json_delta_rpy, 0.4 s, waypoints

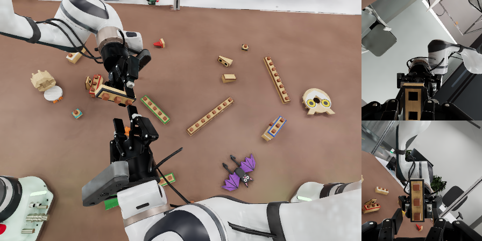R 180 119 361, 93 34 -11, 33 -67 66, 53. L 245 131 335, -93 -34 10, 32 -68 66, 32. Camera 5 1 790, 37 -2 -93, 2 -100 3

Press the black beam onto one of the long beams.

{"right": {"position": {"x": 0.4, "y": 8.4, "z": 3.1}, "rotation": {"roll": 0.5, "pitch": -0.7, "yaw": -0.2}}, "left": {"position": {"x": -2.6, "y": 0.0, "z": 0.5}, "rotation": {"roll": -0.4, "pitch": -0.4, "yaw": 0.3}, "grip": 0.00}}
